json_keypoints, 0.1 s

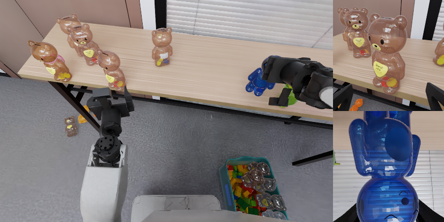R 533 -286 938, 84 -10 -54, 11 99 -1, 62. L 488 241 857, 98 15 -11, 15 -99 0, 89. Base. Camera 159 58 1321, 48 0 -88, 0 -100 0
{"right": {"points": [432.5, -273.9, 1002.8, 528.4, -326.1, 938.4, 537.6, -245.1, 937.9]}, "left": {"points": [369.7, 223.3, 869.8, 495.9, 187.4, 857.1, 479.5, 295.1, 857.4]}, "base": [0.0, 0.0, 0.000]}

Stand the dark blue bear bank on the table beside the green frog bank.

{"right": {"points": [450.6, -278.4, 964.4, 547.1, -324.9, 899.8, 553.6, -254.6, 897.6]}, "left": {"points": [376.8, 224.6, 867.1, 504.2, 192.3, 856.8, 484.7, 299.4, 855.1]}}
